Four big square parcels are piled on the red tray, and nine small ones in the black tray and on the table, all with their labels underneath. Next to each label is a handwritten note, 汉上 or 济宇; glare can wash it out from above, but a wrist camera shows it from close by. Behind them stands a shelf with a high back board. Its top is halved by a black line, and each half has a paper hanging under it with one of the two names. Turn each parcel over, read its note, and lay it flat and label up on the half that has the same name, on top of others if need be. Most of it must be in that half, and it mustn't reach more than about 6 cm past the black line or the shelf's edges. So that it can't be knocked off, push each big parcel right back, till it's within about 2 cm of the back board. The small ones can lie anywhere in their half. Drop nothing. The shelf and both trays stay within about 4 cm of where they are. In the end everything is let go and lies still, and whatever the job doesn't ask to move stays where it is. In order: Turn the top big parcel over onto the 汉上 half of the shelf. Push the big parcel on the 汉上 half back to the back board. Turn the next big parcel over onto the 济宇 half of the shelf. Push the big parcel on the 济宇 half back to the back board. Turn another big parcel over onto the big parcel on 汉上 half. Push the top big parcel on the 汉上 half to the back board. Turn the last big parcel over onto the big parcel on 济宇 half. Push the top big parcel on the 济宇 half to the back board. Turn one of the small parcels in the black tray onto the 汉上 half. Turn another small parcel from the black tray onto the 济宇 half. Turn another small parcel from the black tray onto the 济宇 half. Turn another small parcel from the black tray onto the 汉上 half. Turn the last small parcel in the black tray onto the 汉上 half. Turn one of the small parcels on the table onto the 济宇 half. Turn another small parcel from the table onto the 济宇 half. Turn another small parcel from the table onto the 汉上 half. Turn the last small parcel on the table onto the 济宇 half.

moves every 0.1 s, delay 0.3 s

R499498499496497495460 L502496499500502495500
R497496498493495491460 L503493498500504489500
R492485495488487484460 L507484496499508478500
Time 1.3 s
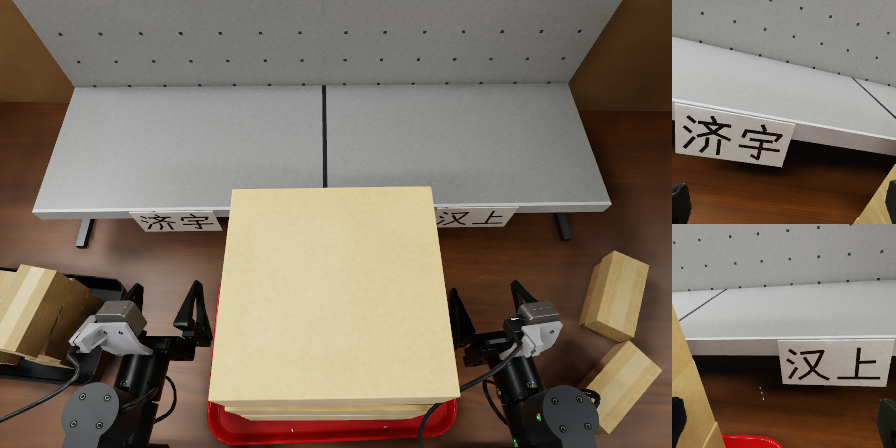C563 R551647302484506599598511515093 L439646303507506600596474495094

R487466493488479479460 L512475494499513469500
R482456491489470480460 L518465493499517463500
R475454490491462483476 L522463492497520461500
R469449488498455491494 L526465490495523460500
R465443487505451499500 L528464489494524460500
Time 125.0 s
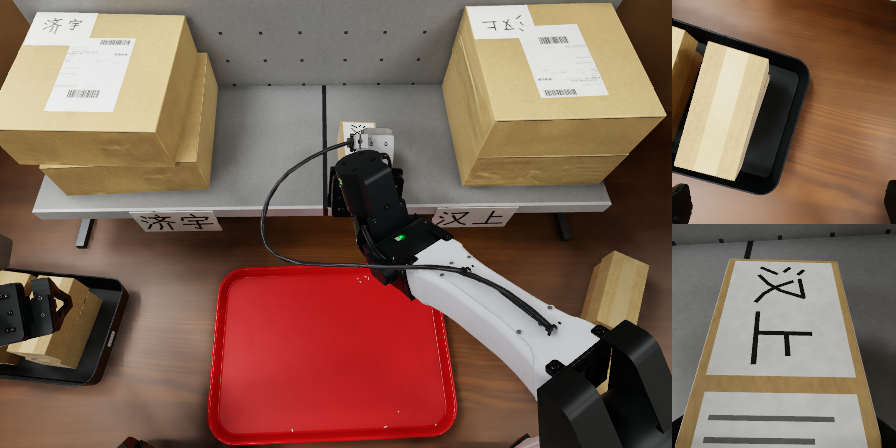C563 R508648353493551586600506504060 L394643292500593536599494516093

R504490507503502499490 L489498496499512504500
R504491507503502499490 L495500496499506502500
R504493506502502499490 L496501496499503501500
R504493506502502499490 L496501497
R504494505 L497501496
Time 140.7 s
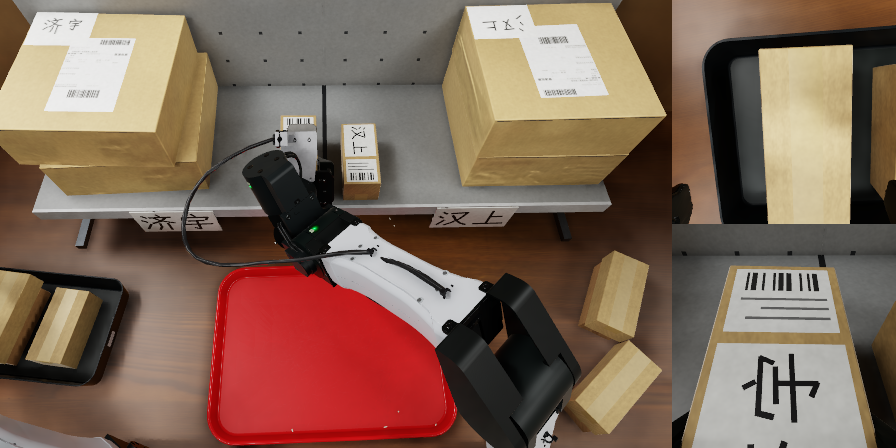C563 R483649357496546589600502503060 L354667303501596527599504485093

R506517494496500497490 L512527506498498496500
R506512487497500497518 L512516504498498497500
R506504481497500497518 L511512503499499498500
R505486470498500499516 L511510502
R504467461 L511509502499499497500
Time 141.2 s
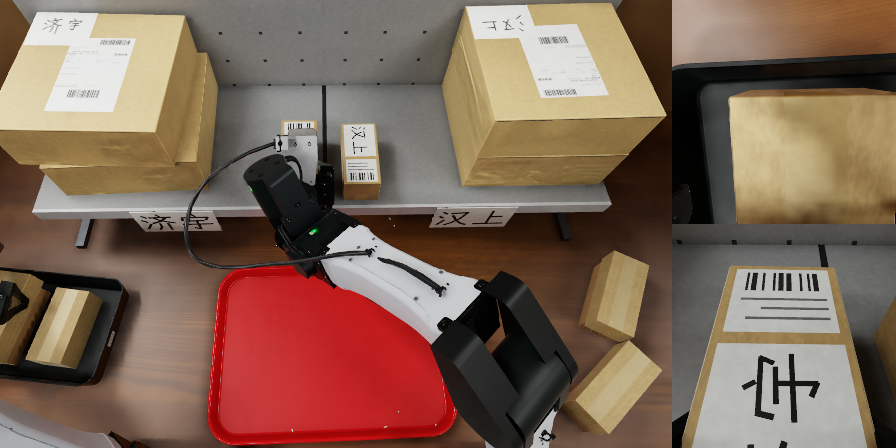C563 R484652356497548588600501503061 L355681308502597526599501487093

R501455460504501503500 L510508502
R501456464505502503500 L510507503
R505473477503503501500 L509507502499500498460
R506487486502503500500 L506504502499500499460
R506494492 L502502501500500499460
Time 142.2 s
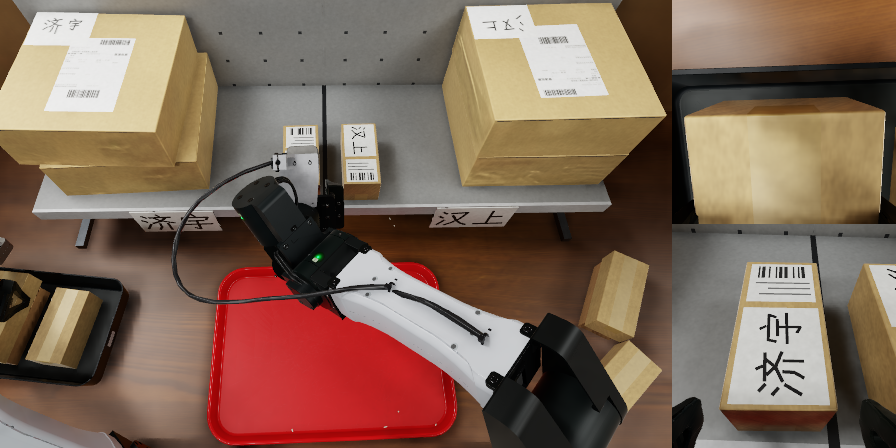C563 R485644343497550586600499503077 L357684309503597525599500488062

R501497498 L502502500
L502502500
L502502500
L502502500
L502502500
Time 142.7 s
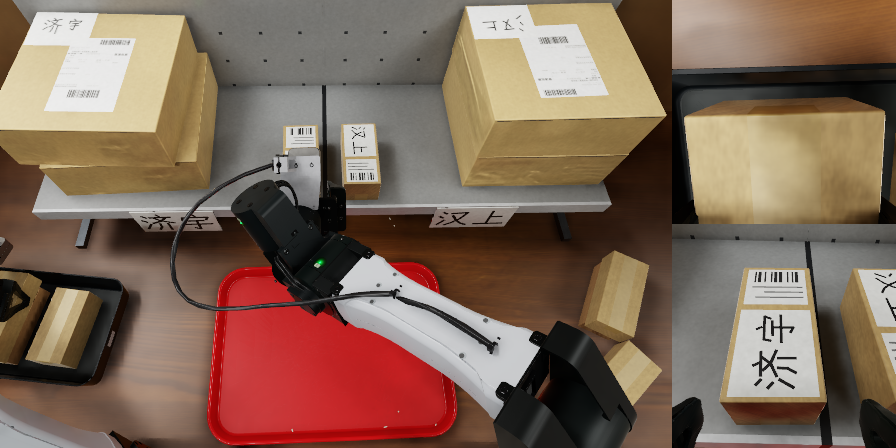C563 R486642341498549587600499502077 L357684309503597525599500488062

R509500491499499504516 L499496501
R519498481498498508516 L497490503
R531493468495495523508 L496470504
R536488461492492538500 L494450506
R535489461489491548500 L507442510506493505490
R526493464486489553500 L523444511511487509490
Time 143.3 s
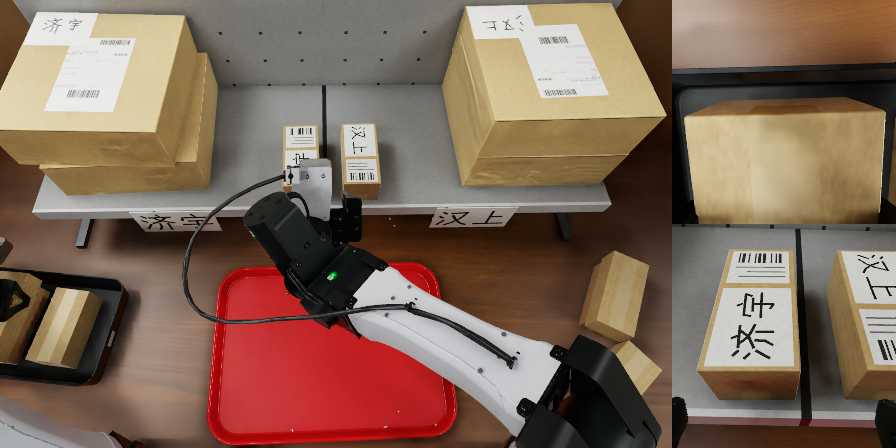C563 R491643336497550586600502503092 L358683308505597524599498488062

R515499465484486555500 L553449508516479508490
R511502465483484555500 L569453506520473506490
R508501464483481555500 L580459504524471499490
R507499462484478554500 L582465503526470494490
R505498460484473550500 L581468503528473488490
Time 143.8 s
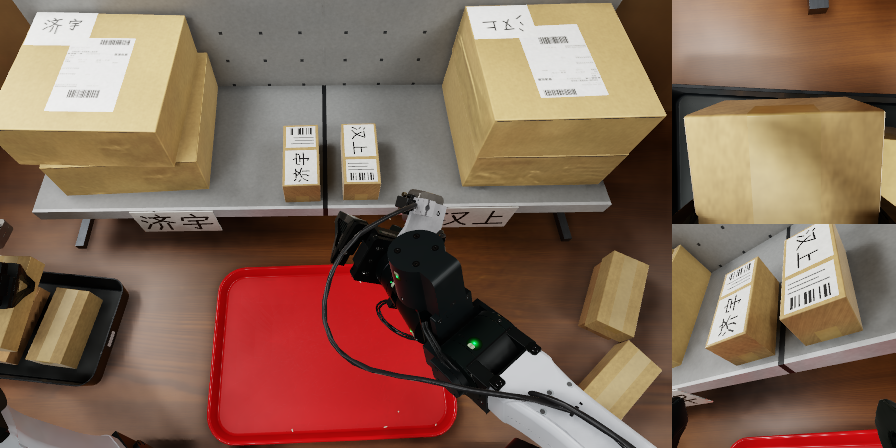C563 R511637321464543583580559504092 L370669311497595532600504499062

R504499458484469546500 L582468504529476483490
R502499458484466538500 L581469504529481476490
R501502457483463531500 L581470504529485472490
R497503464485468520500 L581471503527490465490
R494507470486473512500 L582472502525494460490
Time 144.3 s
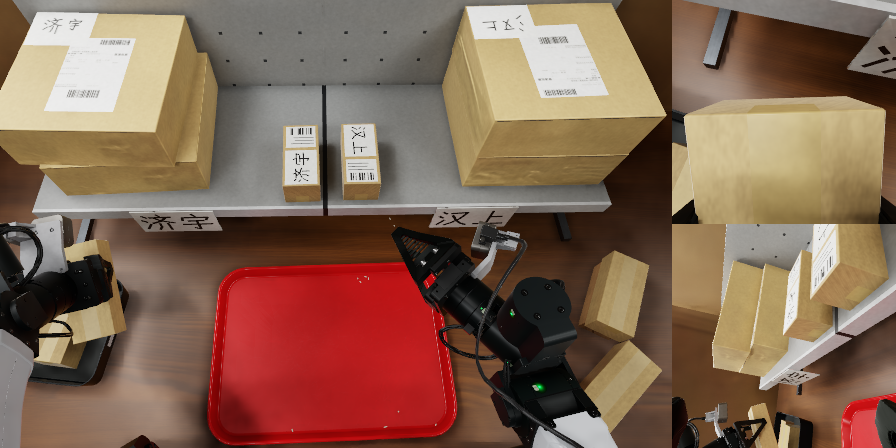C563 R521634312432512572525596508092 L407657313492578562597492524062

R493508479489481506500 L581472502520499455490
R495504487494488503500 L582473501515503451490
R497504492496492501500 L581474500509506448490
R499504495498495501500 L581476499504509446490
R499503497499496500500 L575478499498511446490
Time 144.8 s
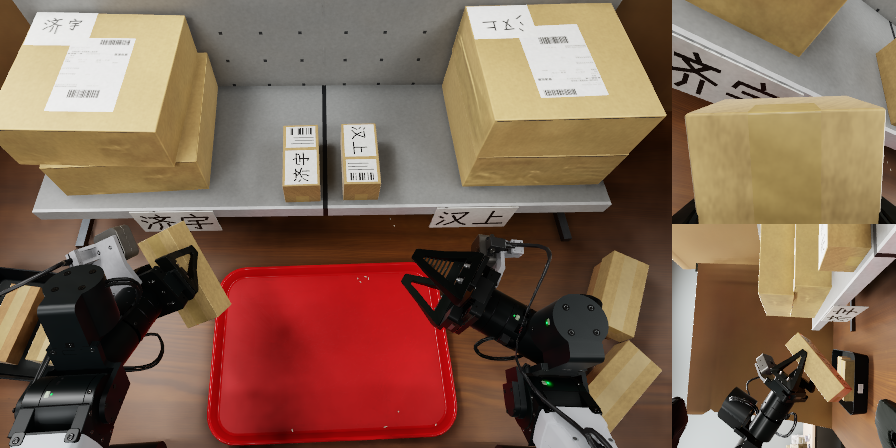C563 R522634303414500551501600501092 L444647315521548585582444512062

R500503498498497500500 L571483500492513448490
L559490500488512456490
L551492499487512462490
L529492499490507475490
L513494501492503485490
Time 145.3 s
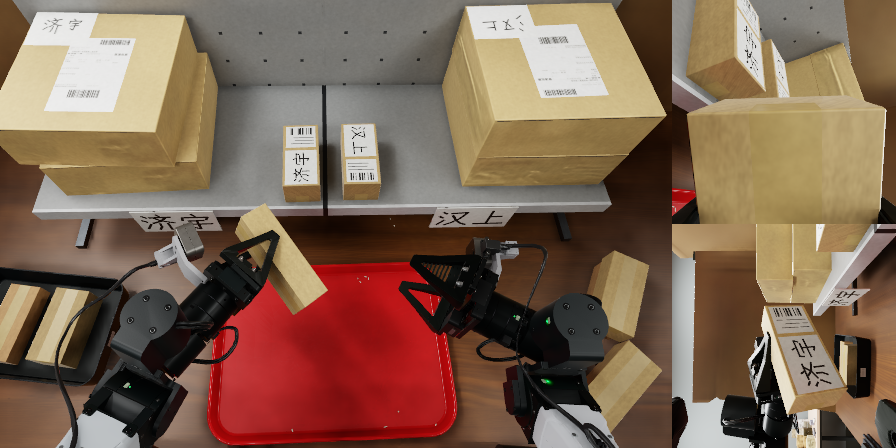C563 R522634302411500546499600498092 L478636315559511580529405492062

L502491501497500492490
R500499502 L500488501501499495490
R500498501 L500489501502499497490
R500498501 L499490502503499498490
R500498501 L499490502503499499490
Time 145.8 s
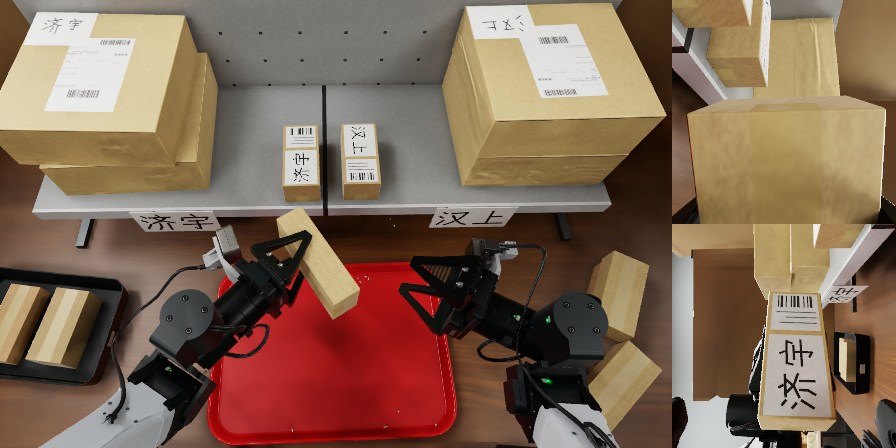C563 R522635301411501545499600497092 L489637315568505574503400503062

R500497501 L499492502
R500498501 L499493502
R500497501 L499493502
R500498501 L499493502
R500498501 L499493502
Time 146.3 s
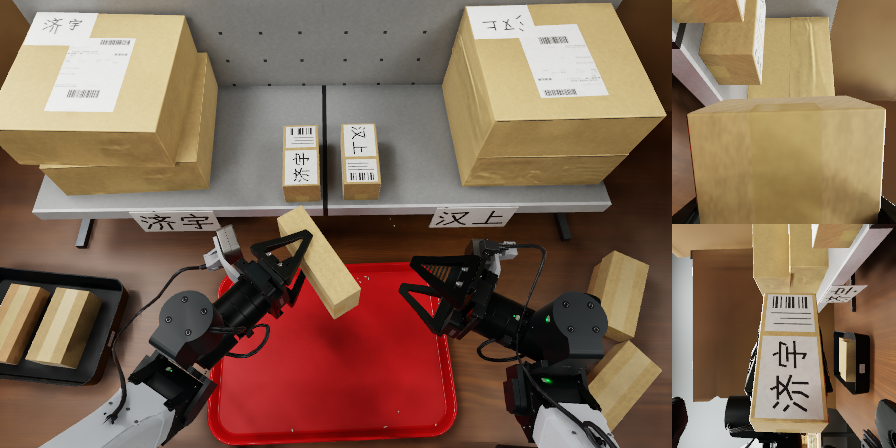C563 R522635301411501545499600497092 L489636314568503573501400503062

R500498500 L499493502
R500498500 L499494501
R500498500 L500495502
R500498500 L500497501
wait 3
R489499500
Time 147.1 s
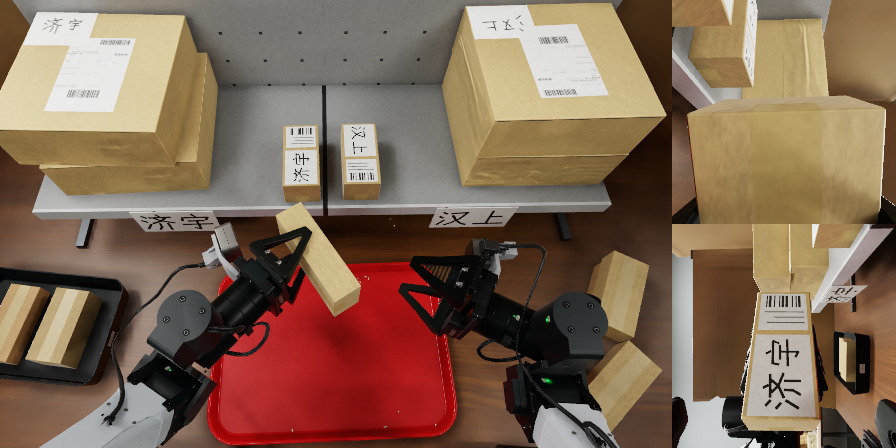C563 R522635301411501545499600497092 L489635315567501574501400501062

R479499500
R461499500501502499500
R450500503500504499500
R451500508500507499500
R457502516499510499500
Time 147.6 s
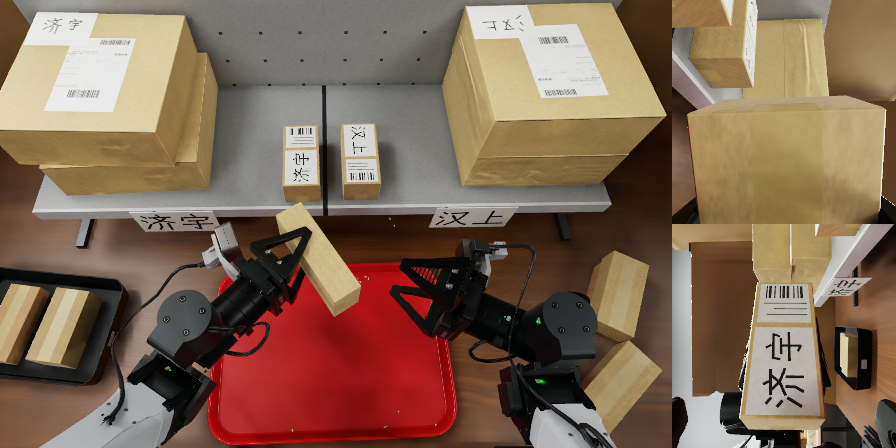C563 R516635300409501542499600497092 L489635315567502574501400501062

R469503519500511499500
R477503518500510499500
R489503514500508499500
R496502510500506499500
R500502507500504499500
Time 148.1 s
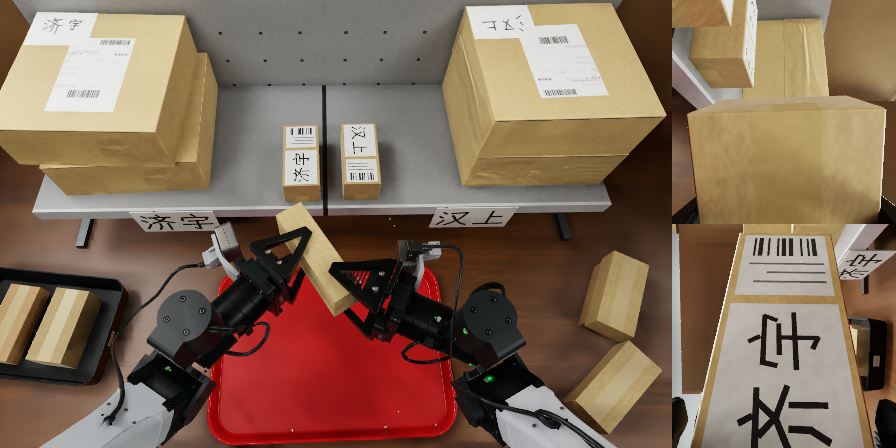C563 R496635300409501541500600498092 L489635315567502574501400501062

R499502504
R498502503
R498502502
R499502501499501499460
R499502501499500499460
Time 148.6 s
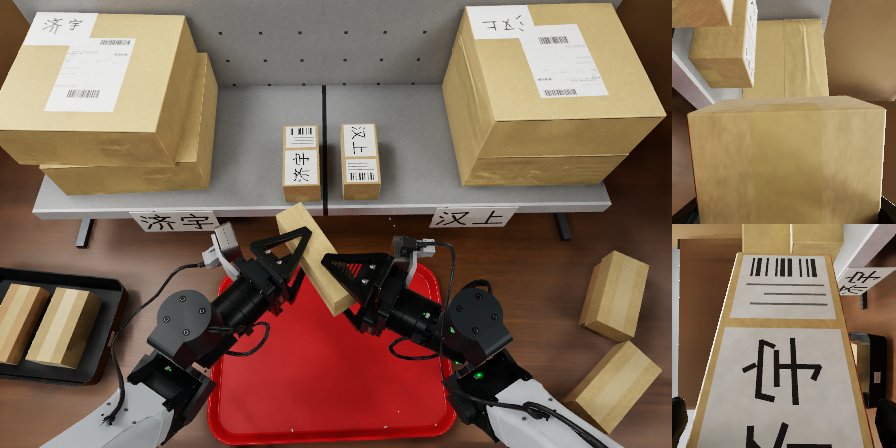C563 R494635302411502546501600498092 L489635315567502574501400501062

R500502500500500500460
R500501500500500500460
R500501500500500500460
R500501500500500500460
hold
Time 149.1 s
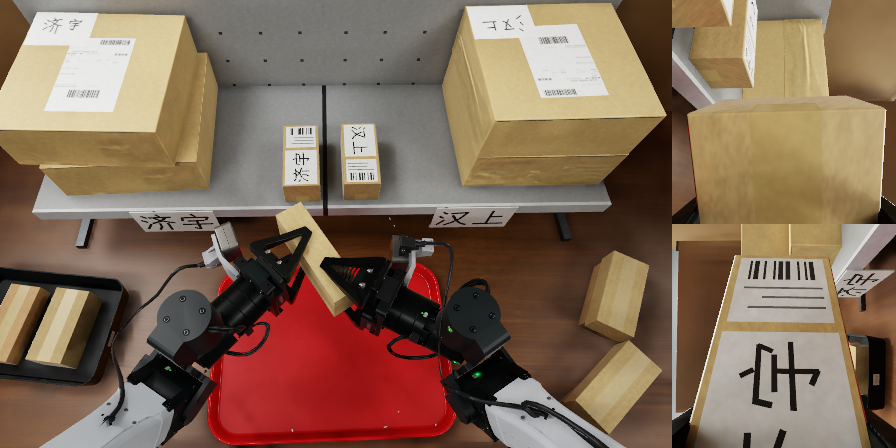C563 R494635303412502547501600498062 L489635315567502574501400501062

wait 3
L500500500500500500532
L500500500500500500532
L500500500500500500526
hold
hold
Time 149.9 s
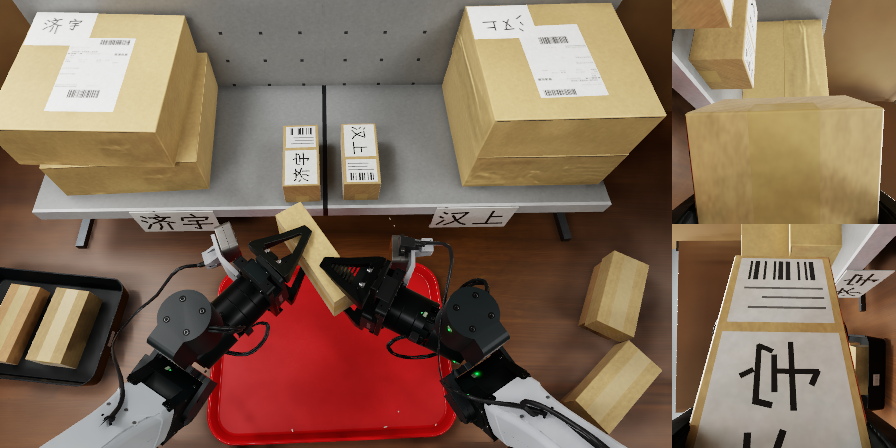C563 R494635303412502547501600498062 L489635315567501574501400501080

hold
L495501494
L490501489
R498498501500500499490 L477502474500500501500
R496496503500501498490 L464510462498499503500
R482488518502505492490 L457513465500496512500
R470474532506509487490 L458513474503494520500
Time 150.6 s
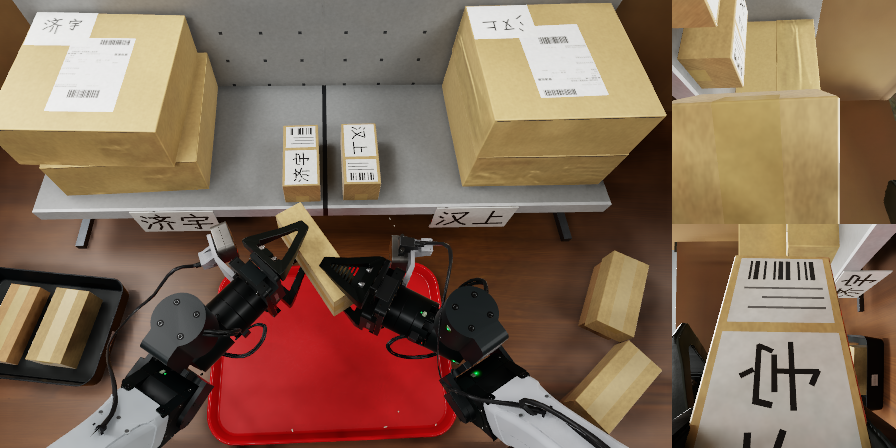C563 R494636303412503547502600497062 L487632313567500574501400500093

R460466546512513478490 L456516485504492532500
R458470554515518471490 L452514491504490539500
R461478555518519465490 L446503493505491545500
R466485555521520461490 L441500493504492550500
R475494550522519458490 L436504493498495553500
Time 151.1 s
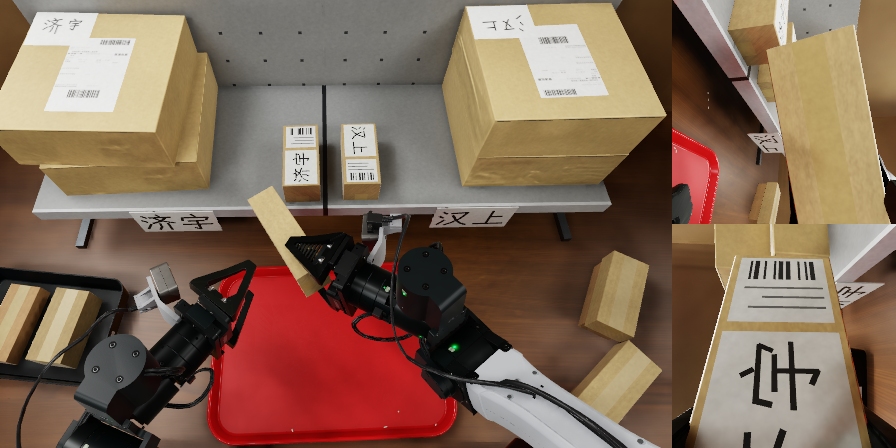C563 R482632310416521550521598495062 L467639302555520581523403508093

R480500546522517457490 L432507494493497554500
R487508540521516456490 L427510494485501553500
R491512536520514455490 L424515492477505551500
R495519530519513454490 L420518491471513545500
R498522526519511453490 L417518490467519540500
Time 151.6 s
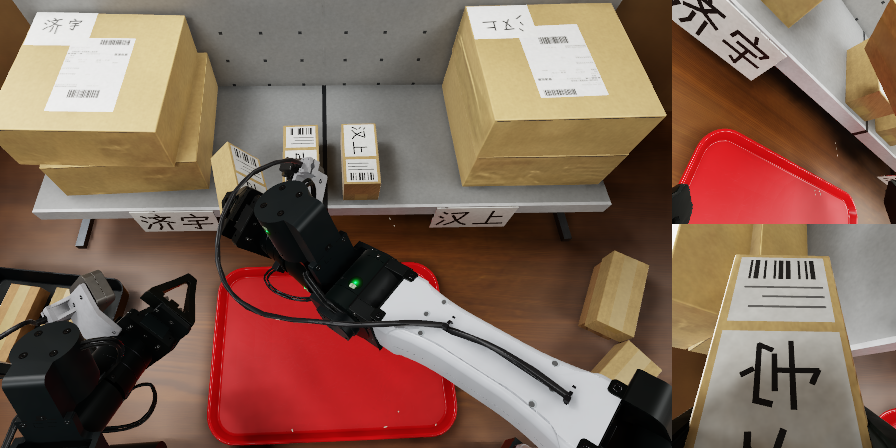C563 R465631327445548568569573505062 L440643298518553583572435526093

R502525523517510456490 L415520489466528531500
R505526522516509459490 L415520487465535523500
R507519527512508471490 L420519487470540514500
R508513531509506481490 L426518488474544508500
R508508534505505490490 L449511491484536505500
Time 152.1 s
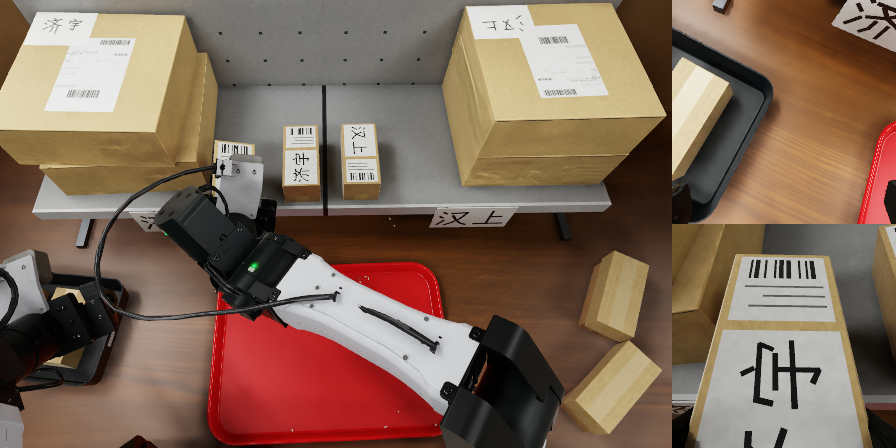C563 R460642335482555582597521507062 L406650294493586551593488534093

R507507537504504495490 L469508495492527504500
R508507537502504497490 L489504495496516502500
R507510533501503497490 L495503496498509501500
R503509522 L498505497498504499500
R501507514 L499506497
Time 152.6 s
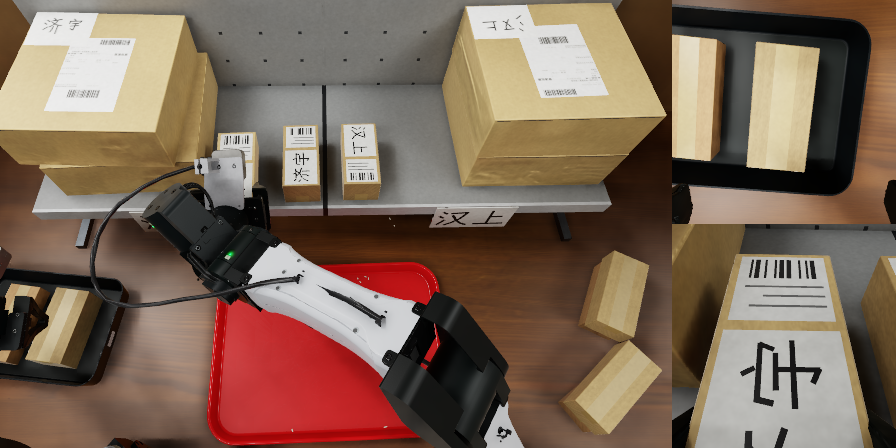C563 R460647345495550587600501505062 L382655292501596526600500497093

R500505509 L499506497
R500503508 L500505497
R501504507 L500504497
R501505507 L500502498
R502505506
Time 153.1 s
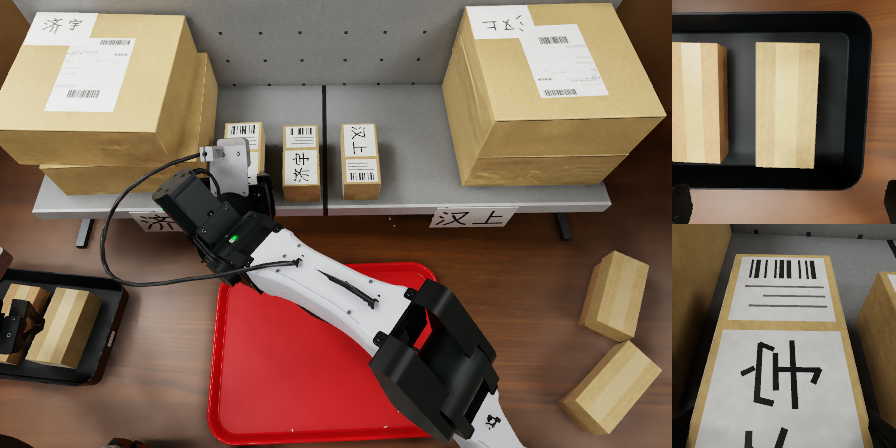C563 R461649350497549587600498504062 L382655292501597526600501491093

R501503504
R500500502
hold
hold
hold
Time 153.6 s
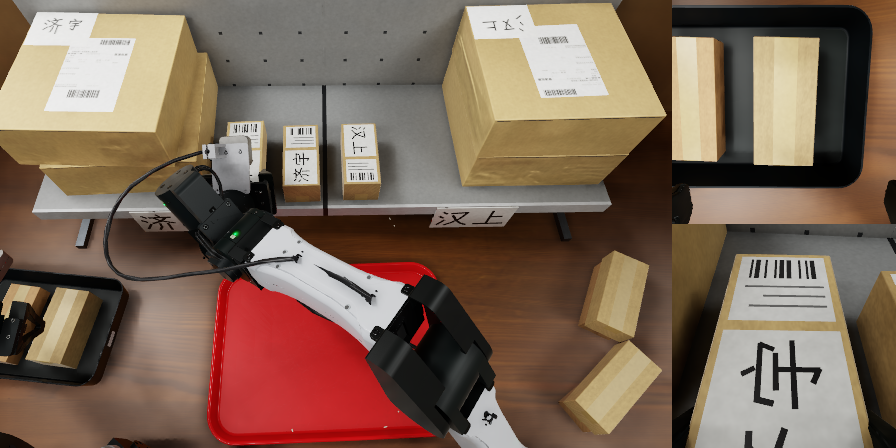C563 R461650352498550587600498504062 L381656291502597525600500492093

hold
R500504500 L500510505
R500508500 L500520511501501500500
R501515500 L503540520500502500500
R502524499 L508558524498503497500
R504527497498500498490 L514566526497503496500
R506530495497500496490 L514566523497501496500
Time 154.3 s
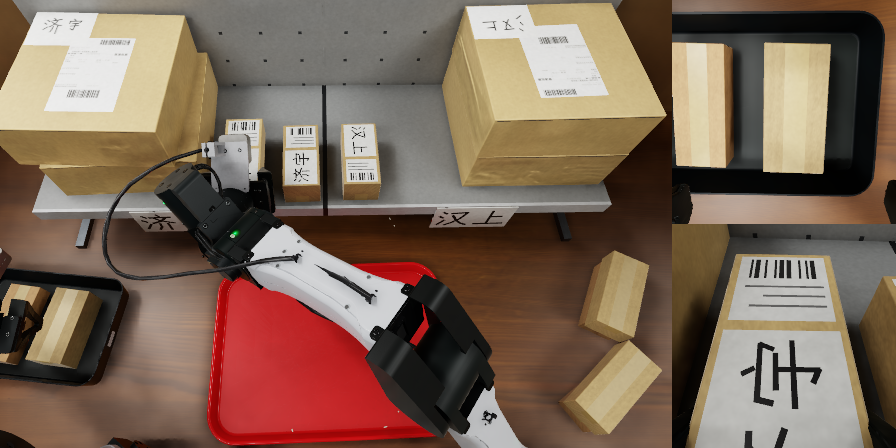C563 R460649352497548588600500503062 L379658293500596527600503491093

R506526495496500496490 L514558517497500496500
R506520496497500496490 L514552511497499496500
R506517496497500497490 L513539506497498497500
R506517496497501496490 L513527502497498497500
R506512489497501496518 L511516500498499498500
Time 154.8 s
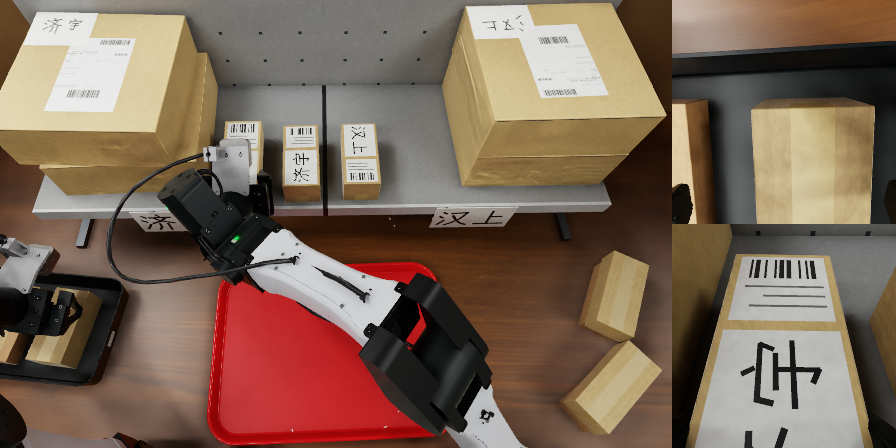C563 R460652353496547588600502504062 L379682304501596527599502487093

R506507483497500497518 L510510499
R506494469498500497516 L510508499
R507479458 L510508499
R503465457 L510508499
R502460462504501503500 L510507499
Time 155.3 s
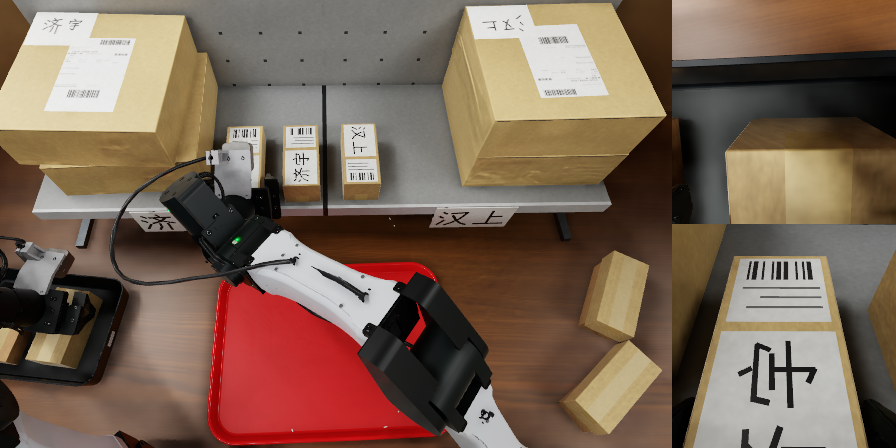C563 R461655351498550587600500503078 L380688306502597526599501487093

R506472477504502502500 L508506499499499498460
R509485487502503500500 L504503499499499499460
R510493492 L502502500500499500460
R508493493 L501501500500500500460
R506492493 L502501499500500499460
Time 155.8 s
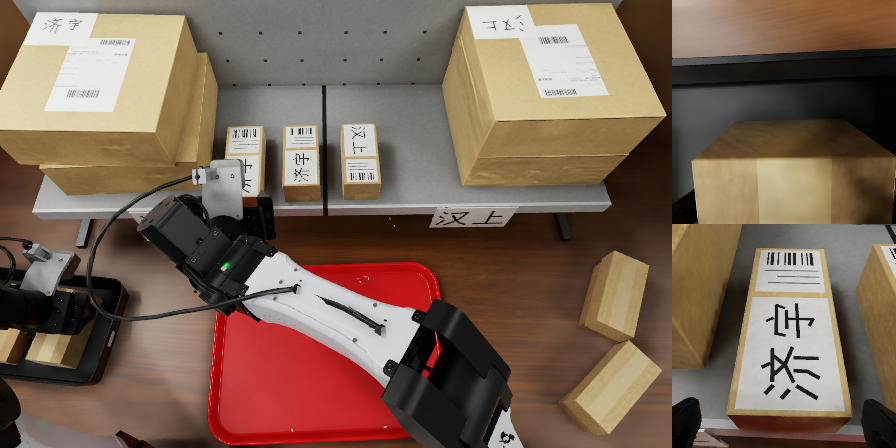C563 R460648339496550586600500504079 L382690305503597525599500488067

R506492493 L502501499500500499460
R505492494 L501501499
R503492496
R502496498 L501501499
hold
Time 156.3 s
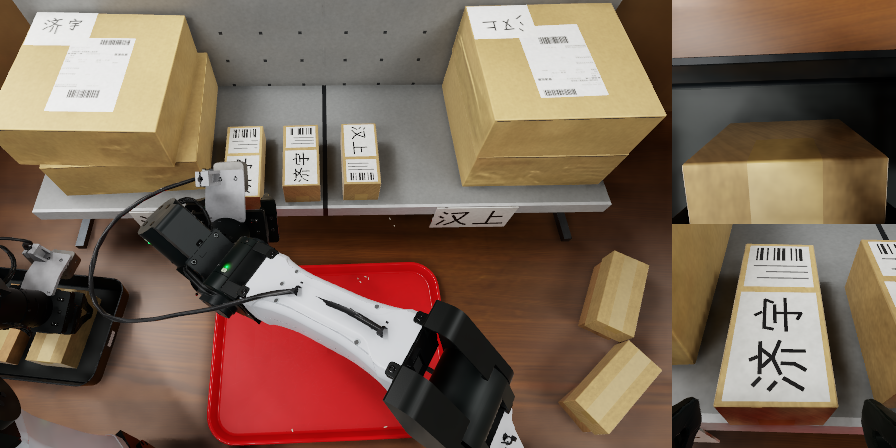C563 R461648338498550586600499503079 L382690305503597525599500488060

R500503499
R499502499
hold
hold
hold
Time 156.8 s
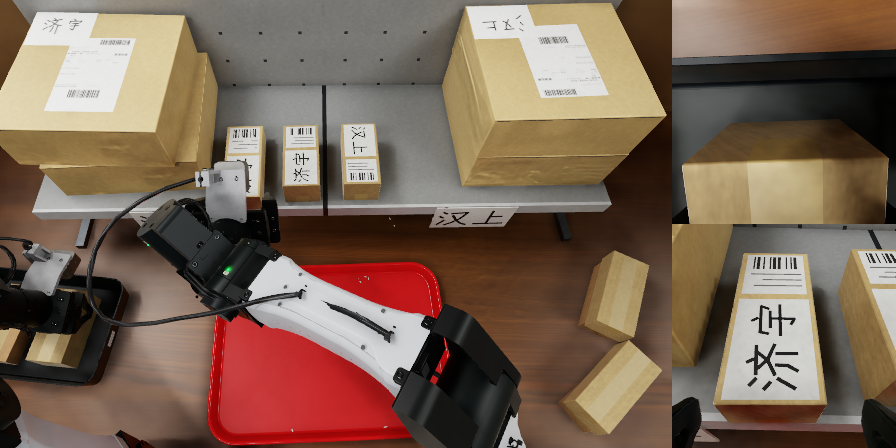C563 R462646338499549587600499502079 L382690305503597525599500488060

L501501499
R506500496498498508514 L500495501
R513499493495497515514 L497489503
R525495486489494530507 L496471504
R533489482485491542500 L493452507
R540488479481490550500 L489430513504500504490
R538491474479487552500 L487413516508499507490
R535497468478484553500 L508417518515492509490
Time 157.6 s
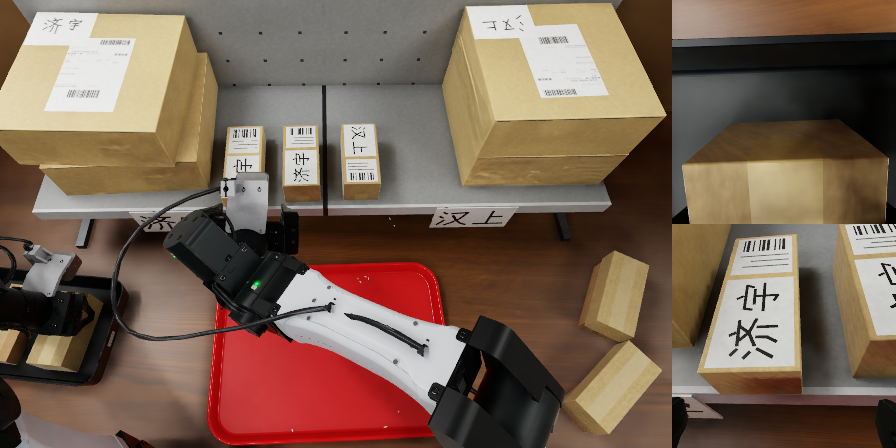C563 R468646333488552585599516505092 L384688303507598520599495488060

R534500464478482553500 L529429517520485510490
R536498459480479552500 L559446513524478503490
R538495456481477551500 L574460510528474496490
R540493453484474546500 L581467508530473486490
R540493450486472542500 L583468508532475478490
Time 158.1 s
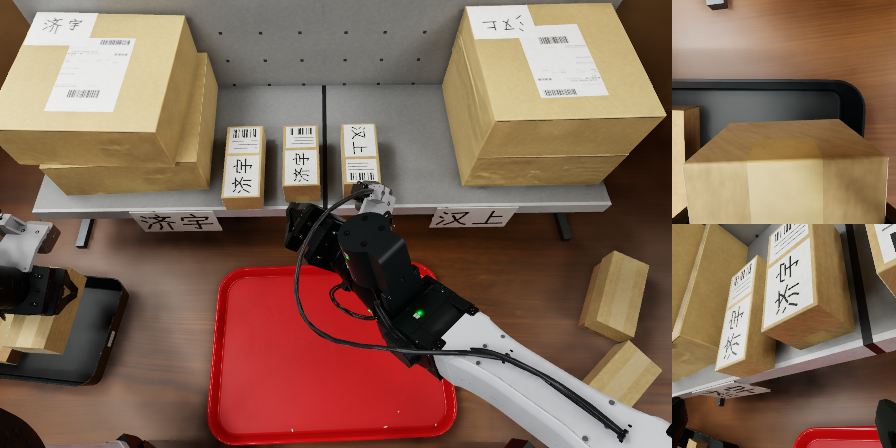C563 R493640325448541575565576503092 L390664307500595531600502494060

R536494449489471534500 L583468508531479469490
R534496449489471527500 L585469507530483462490
R518499458490475517500 L585470506525488454490
R505502467491479509500 L584471504521492448490
R496503477494484504500 L579472504514496444490
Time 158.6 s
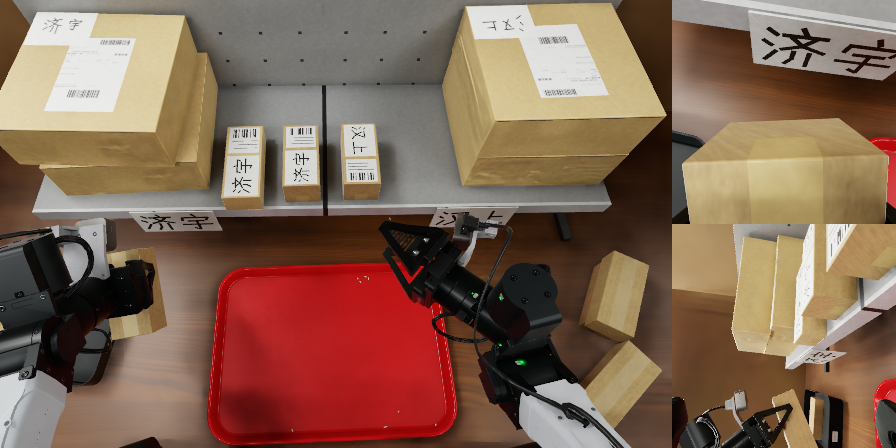C563 R517635314423506563512599505092 L425653311503574568598484513060

R497501486497489502500 L577474502508501442490
R498502491499493501500 L572476501501504442490
R499502494500495500500 L570479500497508444490
R500503496499496500500 L564483500492510448490
R500503497499496500500 L558488500488512452490
